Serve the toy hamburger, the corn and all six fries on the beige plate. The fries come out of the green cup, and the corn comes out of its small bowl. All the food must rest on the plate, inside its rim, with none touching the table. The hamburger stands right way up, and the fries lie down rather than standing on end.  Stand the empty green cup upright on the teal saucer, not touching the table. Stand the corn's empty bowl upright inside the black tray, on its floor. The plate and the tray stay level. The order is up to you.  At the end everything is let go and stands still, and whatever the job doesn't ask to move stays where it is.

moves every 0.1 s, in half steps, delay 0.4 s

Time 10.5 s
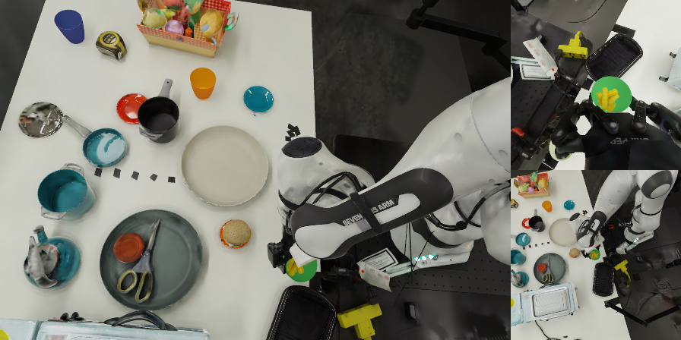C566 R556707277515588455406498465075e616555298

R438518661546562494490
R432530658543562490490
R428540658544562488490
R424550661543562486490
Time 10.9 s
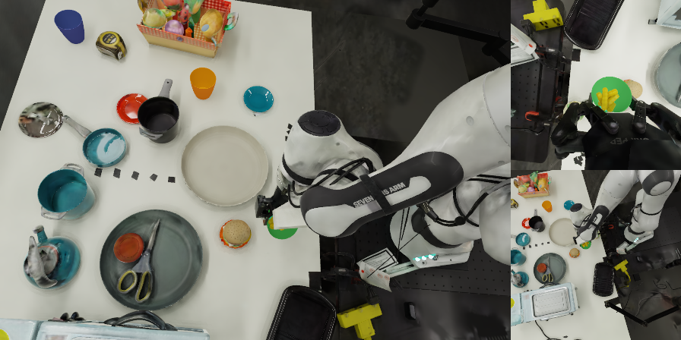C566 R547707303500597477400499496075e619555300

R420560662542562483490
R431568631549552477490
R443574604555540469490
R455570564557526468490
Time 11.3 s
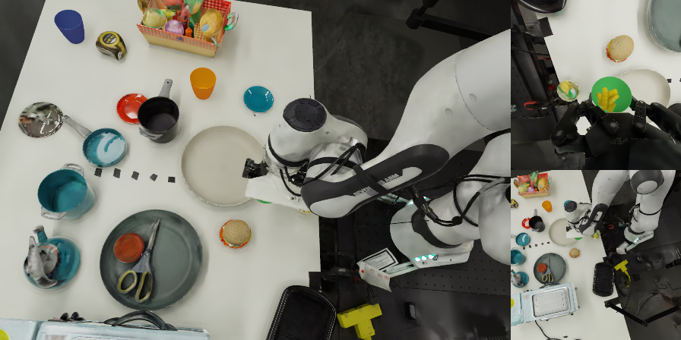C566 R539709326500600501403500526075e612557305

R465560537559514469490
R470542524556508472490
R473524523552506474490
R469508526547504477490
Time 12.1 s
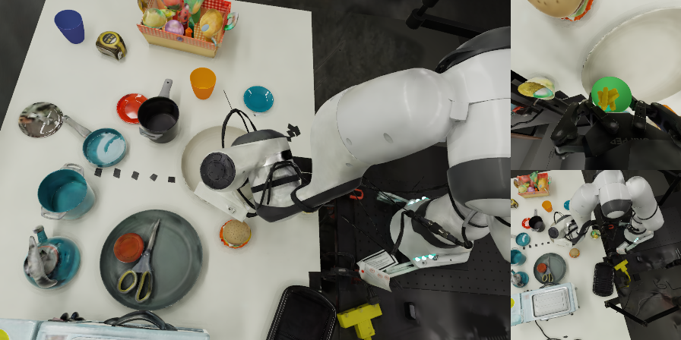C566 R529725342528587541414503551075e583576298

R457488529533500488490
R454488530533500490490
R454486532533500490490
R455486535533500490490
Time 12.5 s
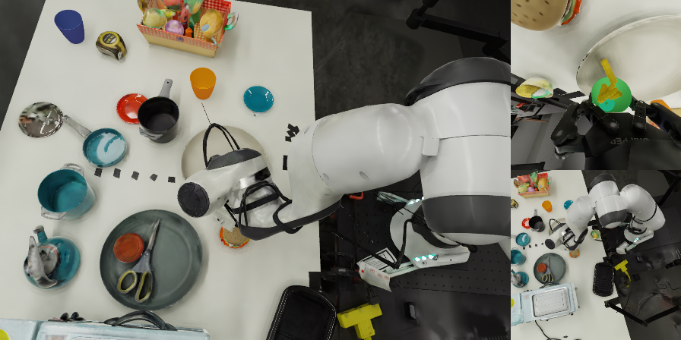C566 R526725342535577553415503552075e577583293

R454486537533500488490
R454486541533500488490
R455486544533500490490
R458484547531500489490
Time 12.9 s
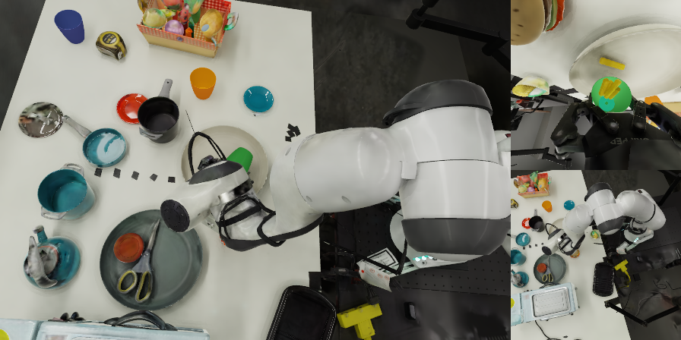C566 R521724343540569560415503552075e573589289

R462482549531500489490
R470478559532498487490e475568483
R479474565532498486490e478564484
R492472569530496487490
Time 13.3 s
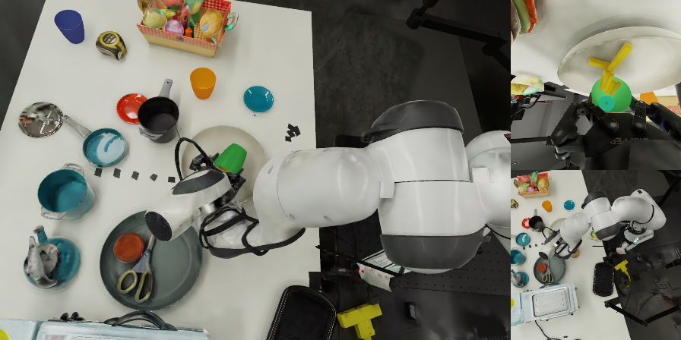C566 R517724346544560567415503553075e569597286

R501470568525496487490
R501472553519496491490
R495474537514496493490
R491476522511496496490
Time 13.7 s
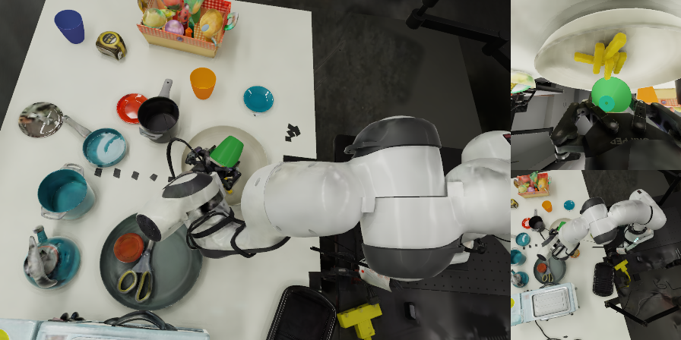C566 R515723352547550572416502554075e566604285

R488476517511496496490
R489476515511496496490
R490478518511498496490
R492484514508498497490
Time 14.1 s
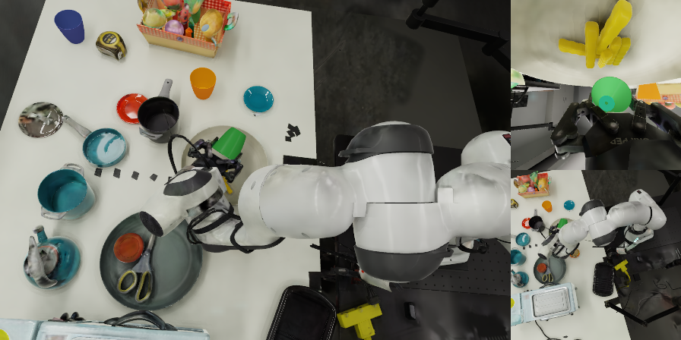C566 R517722357548545575416501554075e565606284

R493492510
R497498507
R499500502
hold
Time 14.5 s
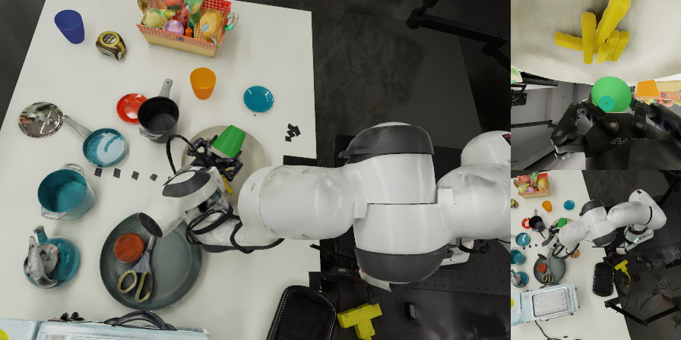C566 R516719359548541577415501553075e565607284

hold
hold
hold
R501476498
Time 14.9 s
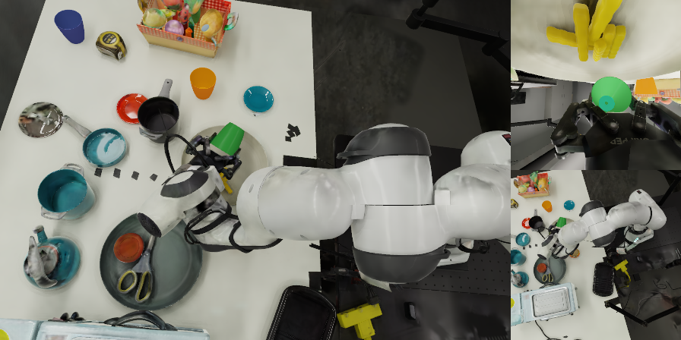C566 R516719360548540578415500552075e565607284

R501454498
R508430508488504508490
R515414515477506514490
R532432531456514527490
R547462542437518540490
R561488550424522550490
R568498551420524555490
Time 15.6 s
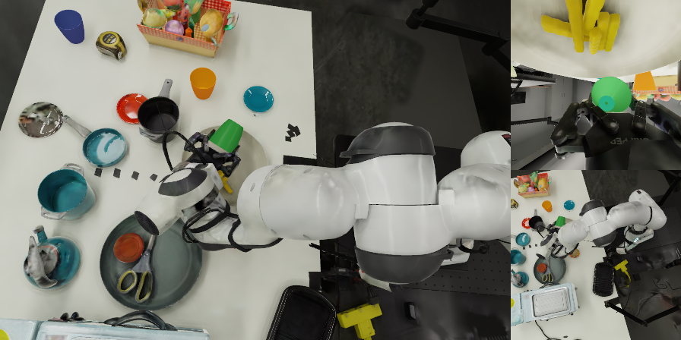C566 R514714361548540578415499552075e566604285

R565502541423524558490
R560502528424524561490
R549500517431522560490
R543498512438520558490
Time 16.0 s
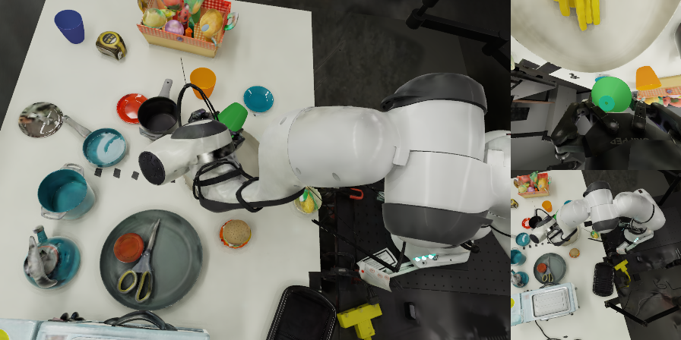C566 R518708373543569558420499560075e575587297

R535494510445518557490
R530492511450518555490
R527490514456518553490
R524488519460518553490
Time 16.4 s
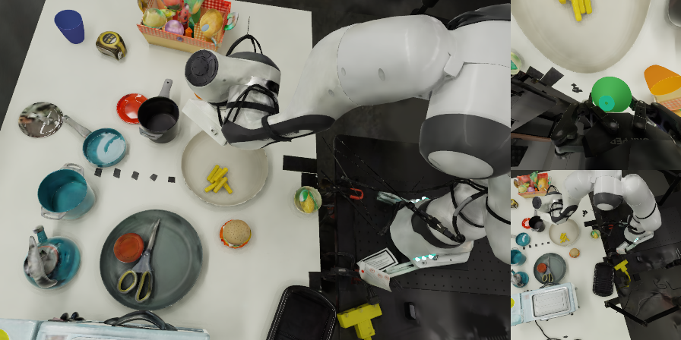C566 R525709381529591529427501568075e585576312

R523488523463518551490
R524488525465518552490
R524486530465520552490
R524486534466520555490
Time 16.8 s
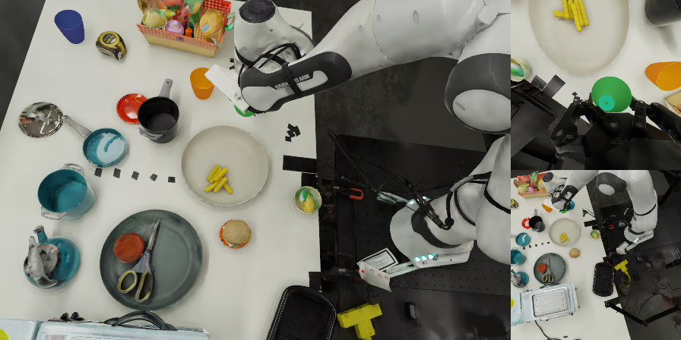C566 R530710386506600502433502574075e594572324

R527486538462522558490
R529490545461522561490
R524512550462522564490
R519532556462524564490
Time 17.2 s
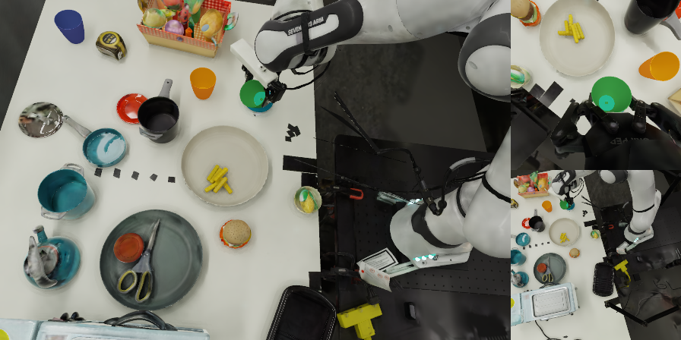C566 R533710392480597483439501579075e603571334

R507564544473518547490
R496590531483514530490
R480586516491508516490
R472570503494506508490
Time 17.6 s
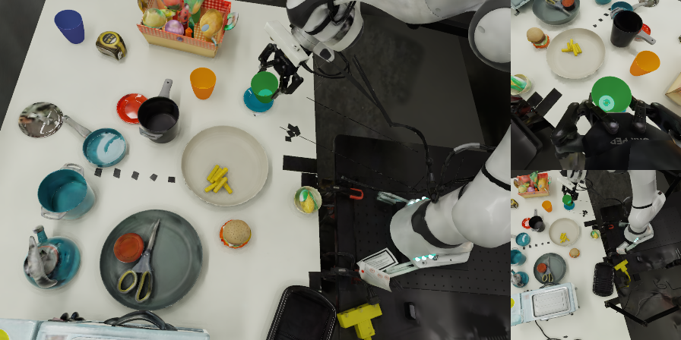C566 R540709398451581469446500584075e611574344

R474538504496506505490
R485514511498508504490
R490500513499510502490
R496502509499510502490
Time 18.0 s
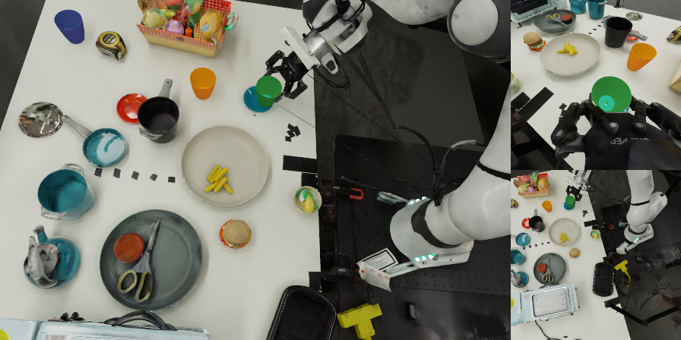C566 R542721402438570464450500586075e614583356

R497504507499508502490
R498504506499508502490
R499504506500508500490
R500502504
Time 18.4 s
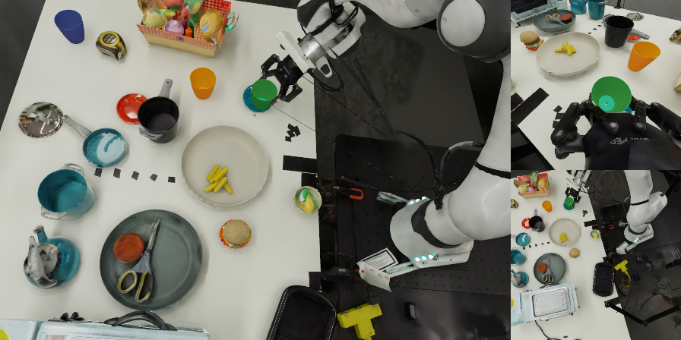C566 R540724402437569463449500586075e613587359

R503502503
R503502499
R503502497
R504502495
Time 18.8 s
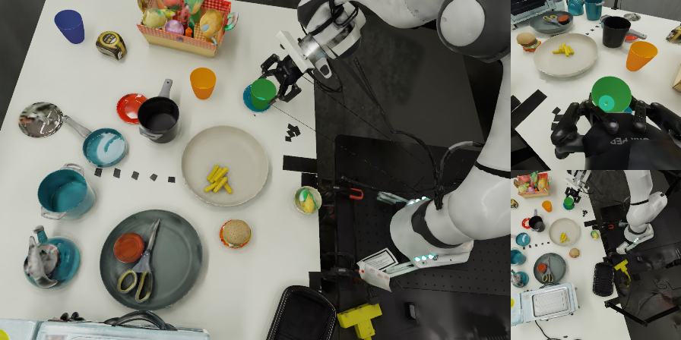C566 R539724403436568465452500588075e613587359

R504502495
R504502495
R504502495
R503490497
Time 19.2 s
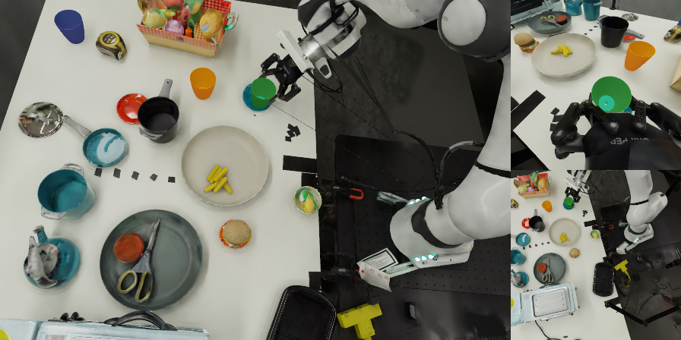C566 R539724404435568466453500588075e614587359

R503478499
R499476513
R496474524
R496482529
R496490531
R497500523
R497510516
R499510513494496498490
R500506511494496498490
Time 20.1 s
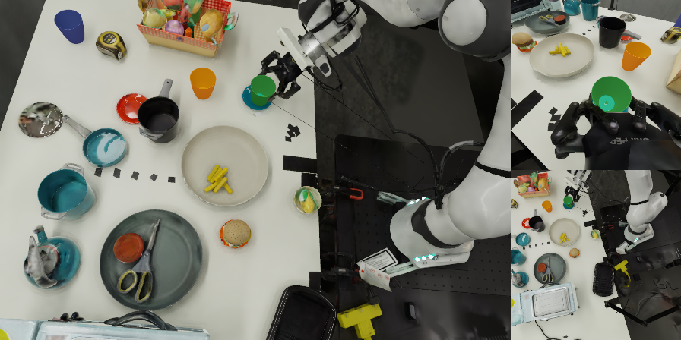C566 R539723406435568467453498588075e614587359

R500500511
R501498509
R501498507495496496490
R502498505495496496490
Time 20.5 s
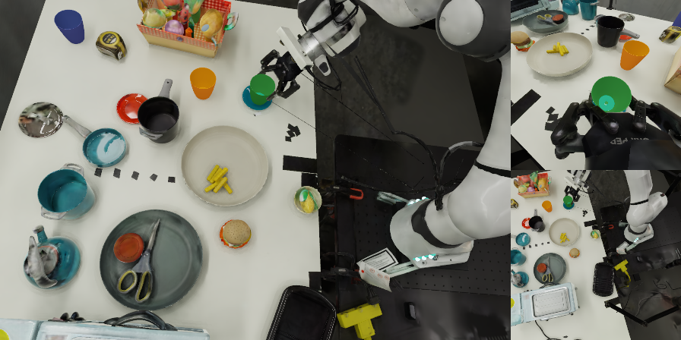C566 R539724407434568467454498589075e614588360

R500498504
hold
R496496500
R496496498
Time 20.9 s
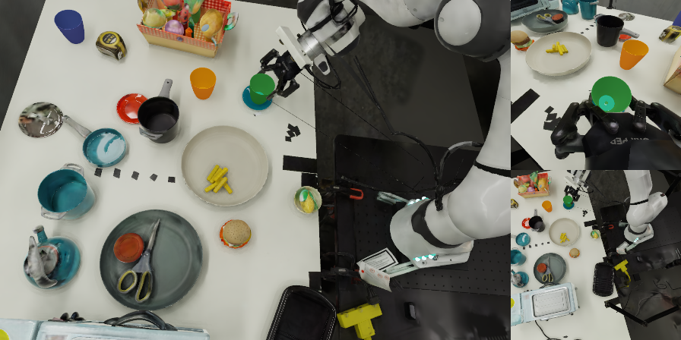C566 R539725408435568467453499588075e614589360

R497498497
hold
hold
hold
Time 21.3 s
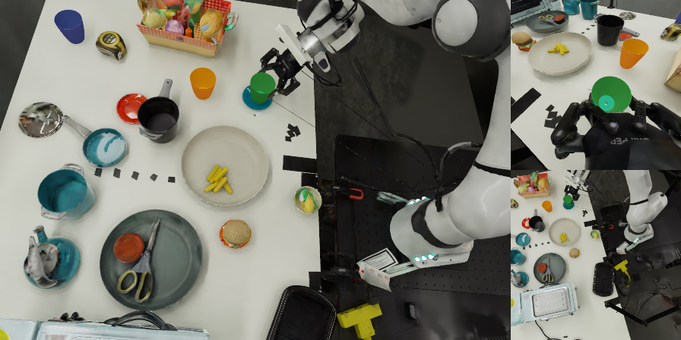C566 R539725409436568465452501588075e614590361

hold
hold
hold
hold
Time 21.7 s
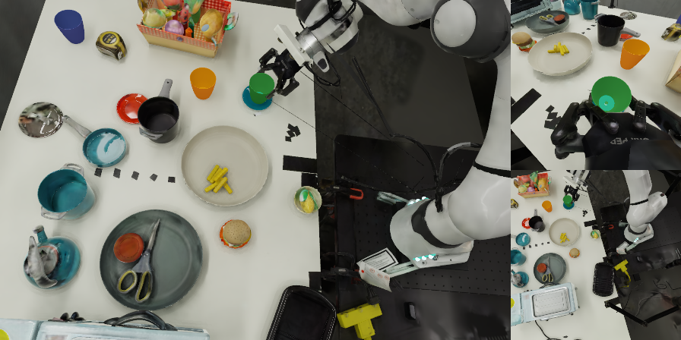C566 R538725408436568465452501588075e613590361

R500496500501502503514
R500496500501502503513
R500498500501502503513
R500498500501500503507
R500498500
R500498500
R500498500
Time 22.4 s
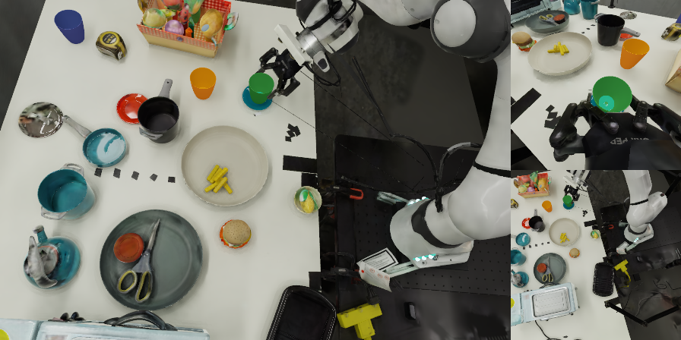C566 R539725408436568465452501588088e613590361

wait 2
R499498497
R499498497
R499498497
R499498497
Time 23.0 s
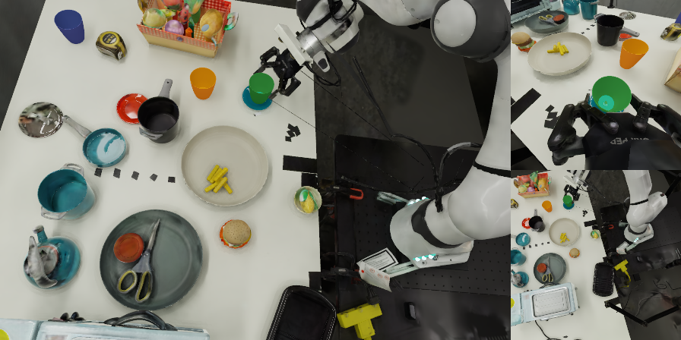C566 R539725409436568465452501588088e613590361

R513482506
R529466514
R555440519501498498500
R578420520500494496500
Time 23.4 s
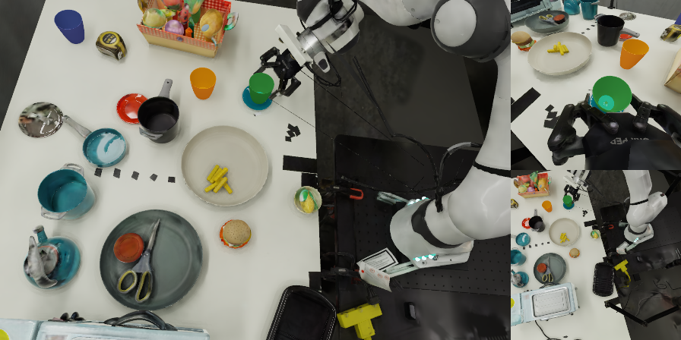C566 R539725408436568465452500588088e614590361

R587426463506474487500
R583442407509458478500
R570462356516446472500
R558474329519438471500
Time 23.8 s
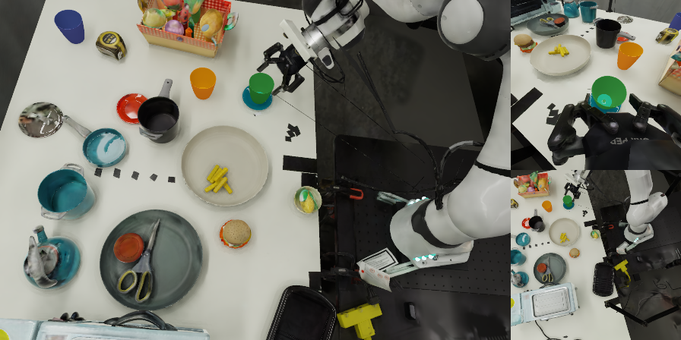C566 R542720411434567466453499588088e616587360

R557480322525436472500
R559482327529436473500
R563480333534436476500
R565478338535436478500
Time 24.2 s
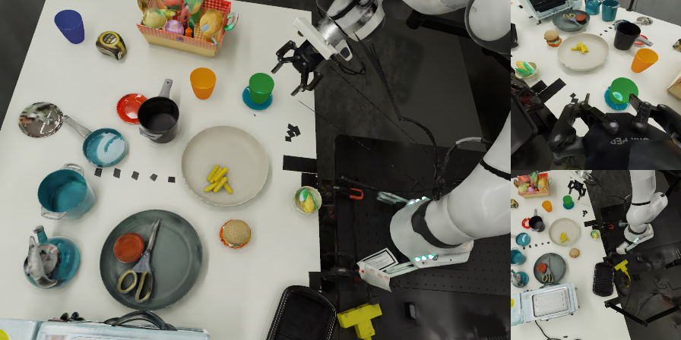C566 R552711400446572457437499577088e618577352

R563476342538436483500
R561474343538436488500
R560472345539436491500
R556472348540436493500
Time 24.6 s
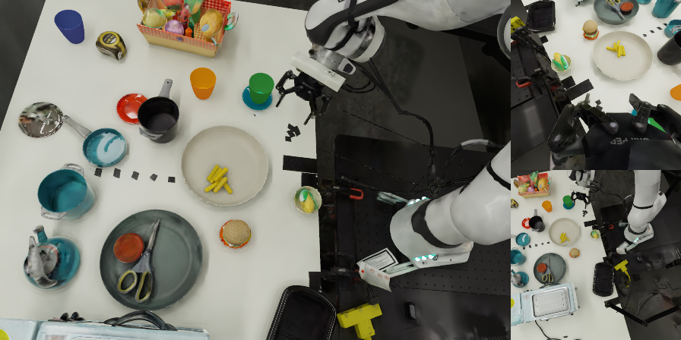C566 R558710372471582451415501552088e617566336

R551478361538440497500
R546484372537444500500
R533504412530460502500
R520522448521474502500
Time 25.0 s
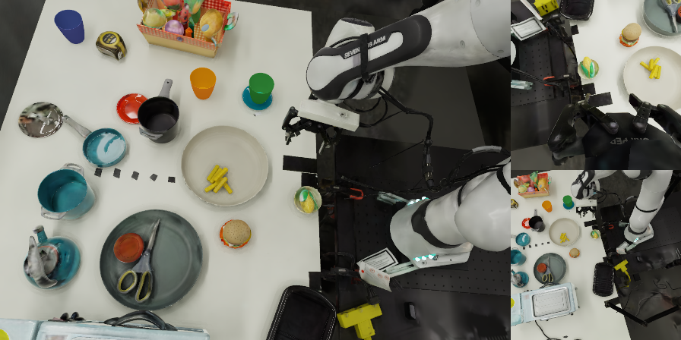C566 R566708346491590457403501522088e621557318

R505520483514486504500
R491514501507494503500
R482506507505498504500
R476502509
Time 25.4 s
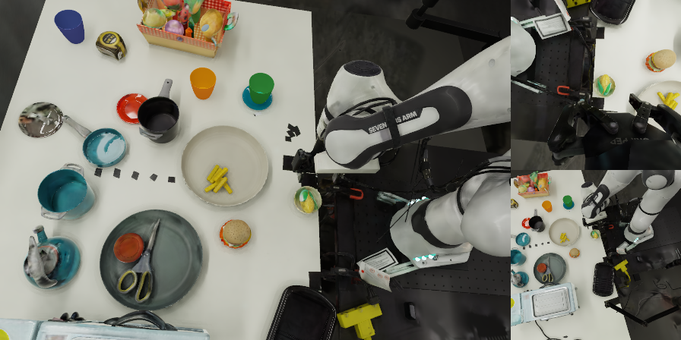C566 R573708326502595470400501496088e628552302

R476502509
R477502508
R479502504
R481502503
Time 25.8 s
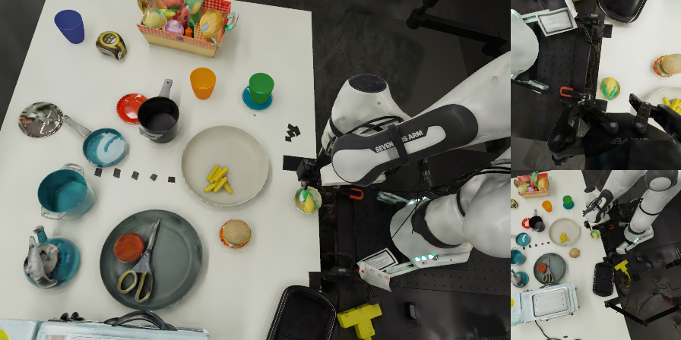C566 R576710324503596473400501493088e629552300

R486500503
R492500503
R497500503
hold
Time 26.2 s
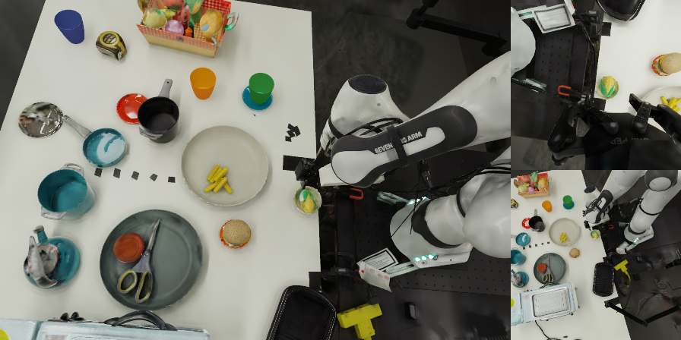C566 R575710324502597475400500492088e628552300

hold
hold
hold
hold
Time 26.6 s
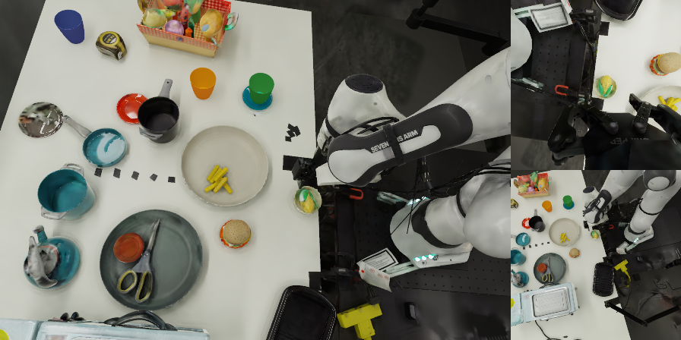C566 R573710324502597474400500492088e627553301

R502516494500506500492
R501532492500512500492
R502556486500518500494
R506576481501518498500
R509582480499512497500
R509582480500506496500
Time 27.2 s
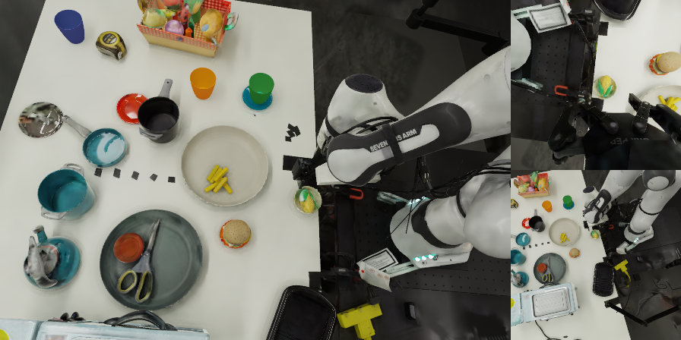C566 R572711324501597474400499494083e626553302

R502570481
R494558484
R490538487
R491522492
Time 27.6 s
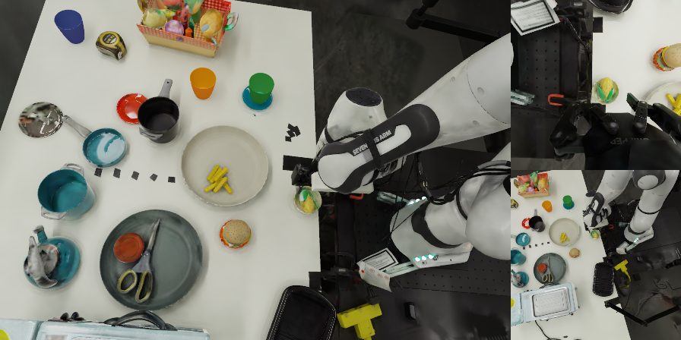C566 R573719322498597474400499503080e618556308

R491510496
R492504499
R494500498
R494500498
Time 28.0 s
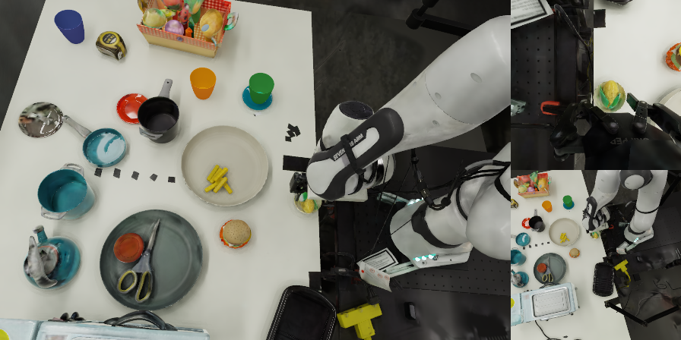C566 R574727320500597474400501504080e609560314

R496500498
hold
hold
hold
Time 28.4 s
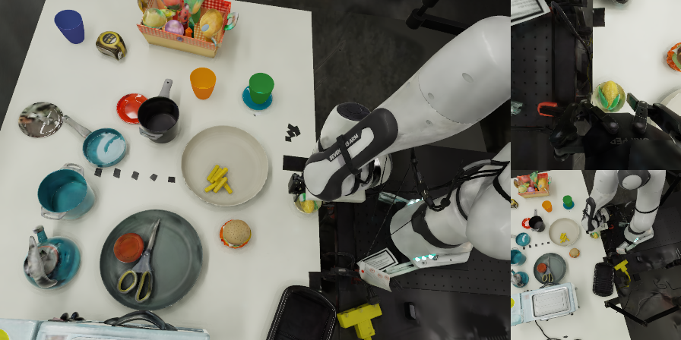C566 R573728320500597474400501503080e607561315

hold
R500500500500500500460
R500500500500500500460
R500500500500500500460
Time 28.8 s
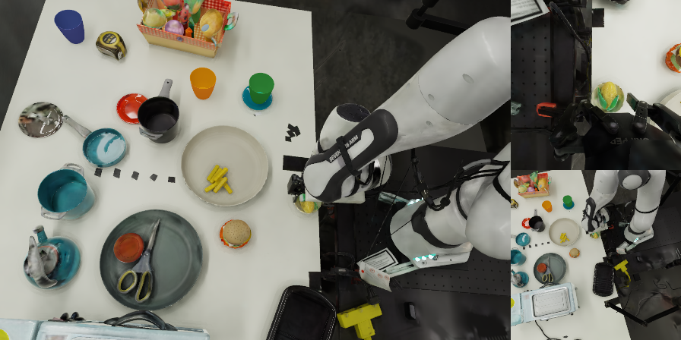C566 R573728320500597474400500503080e607561315

R500500500500500500460
R500500500500500500460
R500500500500500500460
R500500500500500500460
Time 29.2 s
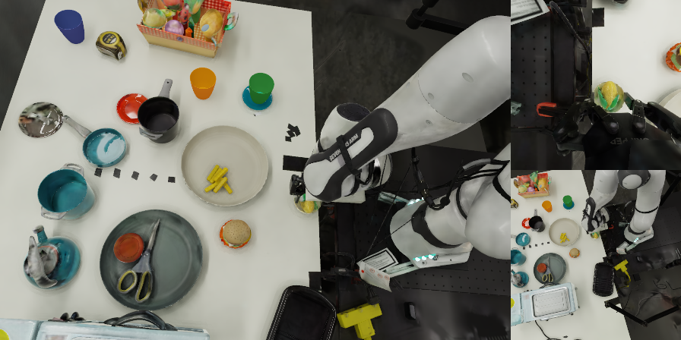C566 R573728320499597474400500503063e607561315

R500500500500500500460
R500500500500500500460
R500478500500500500460
R500456500
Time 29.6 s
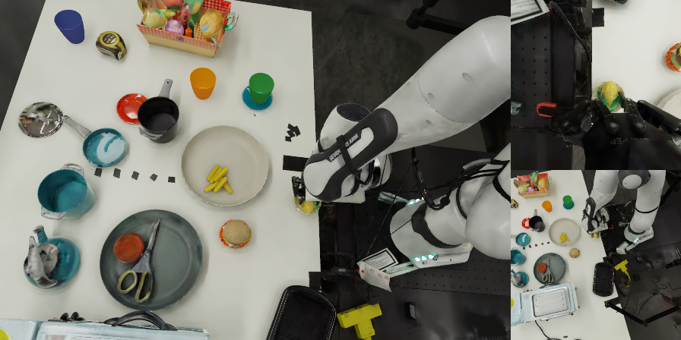C566 R573728320499597474400500503041e607561315

R500426500
R503402497
R487386505501506498490
R472380510503510499490
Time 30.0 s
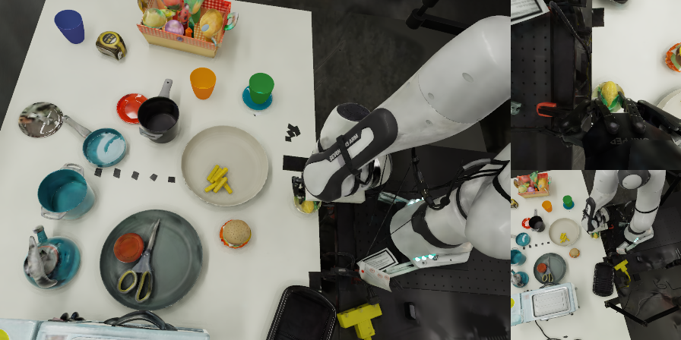C566 R573728320499597474400500503041e608560314

R430410527503518497490
R396444540502524496490
R366476549500528496490
R352500556496528494490
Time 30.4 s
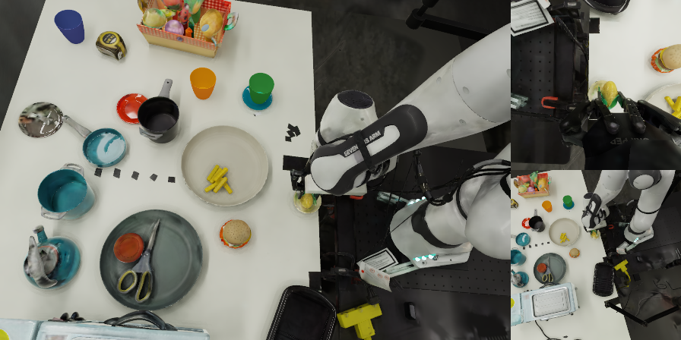C566 R568716322498596473400499503041e617556308

R345516558495528491490
R340526560493528491490
R371558547495524491490
R403588533496518489490
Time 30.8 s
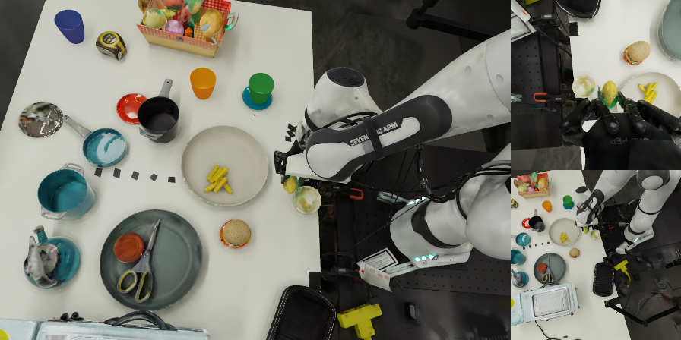C566 R553707328493597477401496513041e620555306

R447608517498512490490
R472614510499506491490
R488594503501504492490
R491572501502502494490
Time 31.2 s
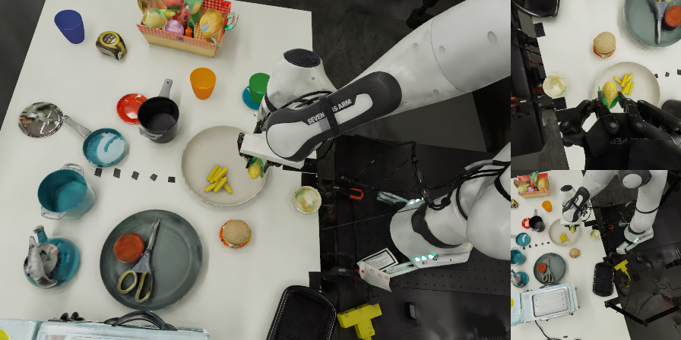C566 R531710336490596475403496525041e608561316

R491538501
R491516501
R494500499
R496498498
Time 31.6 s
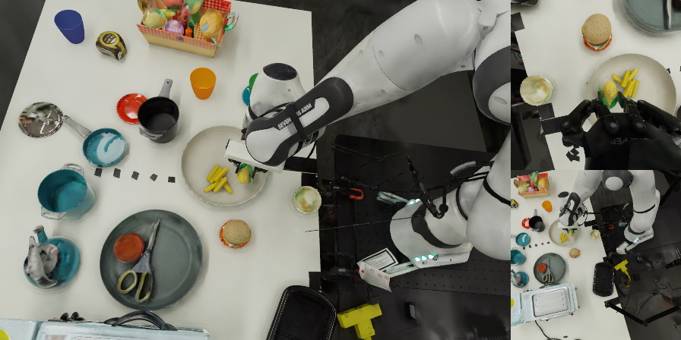C566 R528726338491596474404499528041e596570324

hold
hold
hold
hold
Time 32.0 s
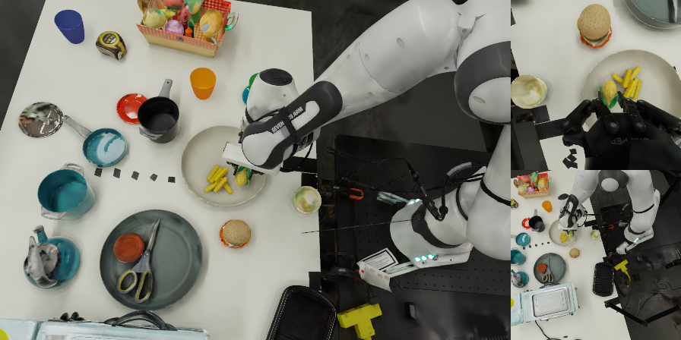C566 R527729338491596474404499529039e593573326

hold
R504498502
R504498502
R504498502
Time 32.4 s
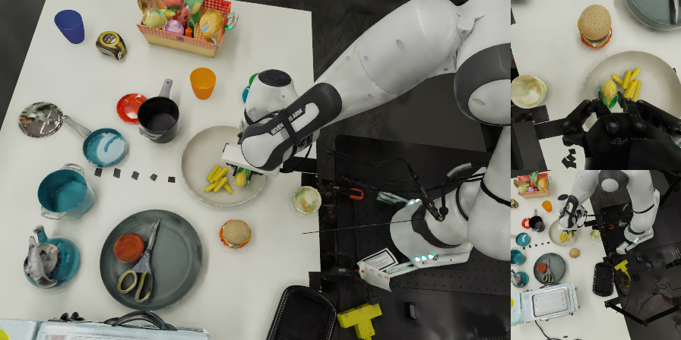C566 R526729338492596475404499528039e593573326

R504498502
R504498502
hold
hold
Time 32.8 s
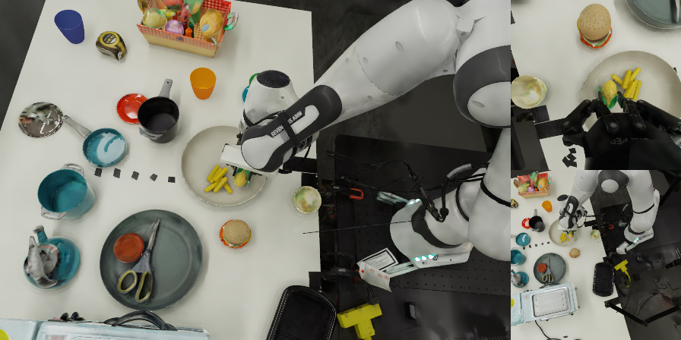C566 R526729338492597475404500528039e593573325

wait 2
R503498499498500499540
R503498499498500499540
R503498499498500499540
R501498498500500500540
R499498497500500500533
